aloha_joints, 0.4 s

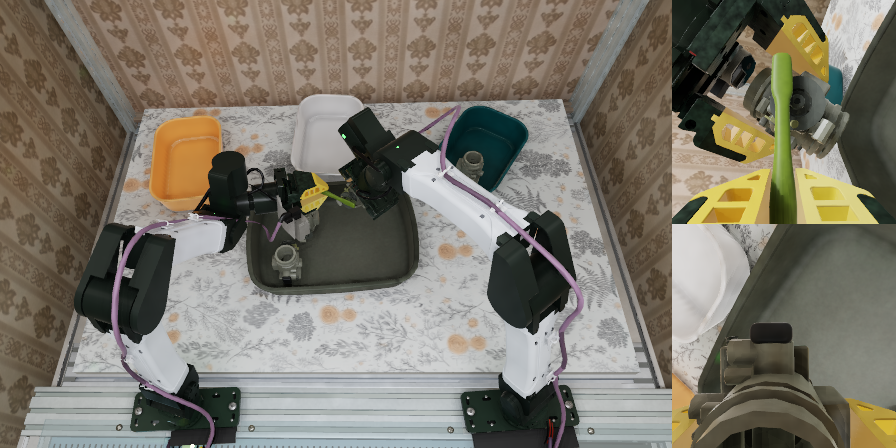R joints 33 110 99 -54 3 88, 377 -31 168, 38 21 -90, -70 -57 -43, 59. L joints -20 101 50 36 59 89, 370 48 184, 23 -96 -13, -27 6 -96, 12. Camera -154 -19 956, 50 4 -86, 1 -100 -5
[-0.341, 1.763, 0.880, 0.631, 1.029, 1.548, 0.13, 0.583, 1.916, 1.735, -0.939, 0.059, 1.544, 0.63]

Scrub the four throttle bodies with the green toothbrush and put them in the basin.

[-0.283, 1.763, 0.881, 0.524, 1.025, 1.553, 0.00, 0.583, 1.916, 1.735, -0.937, 0.059, 1.544, 0.19]
